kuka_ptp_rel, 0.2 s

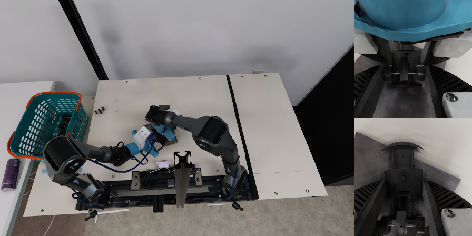R joints 52 113 -81 -15 62 111, 267 -10 165, 18 -12 -98, -76 -64 -6, 49. L joints -47 91 -15 3 -41 -2, 239 22 184, 57 -65 -50, -75 -66 0, 50. Camera -172 -49 1061, 50 -2 -86, -5 -100 -1

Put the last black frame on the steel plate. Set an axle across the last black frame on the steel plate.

R: PTP_REL {A1 0.14, A2 -0.86, A3 -0.51, A4 -0.06, A5 1.10, A6 -0.03}
R: GRIP(37.9)
L: GRIP(39.5)
